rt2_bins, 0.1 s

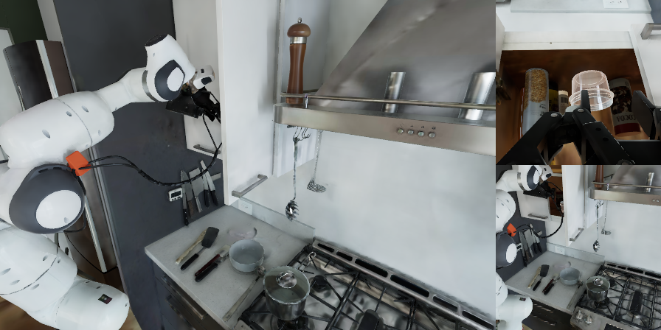R 555 156 728, 67 16 -73, -16 98 8, 46. Camera 23 -592 889, 64 68 -36, 73 -68 0

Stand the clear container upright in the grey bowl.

0 133 129 129 126 127 130 124
